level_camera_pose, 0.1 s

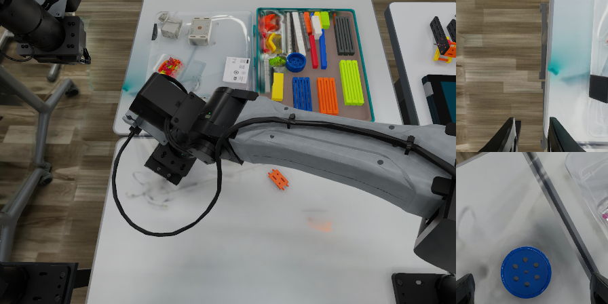R -119 491 205, -44 87 23, 46 0 89, 84. L -300 410 367, -1 95 31, 100 1 0, 25. Camera 553, -1 93 37, 100 1 0
R470623301456587523546500589084 L425603342499595531600501500025

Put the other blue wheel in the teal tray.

R470628300456587522545500589084 L425603342499595530600501500026
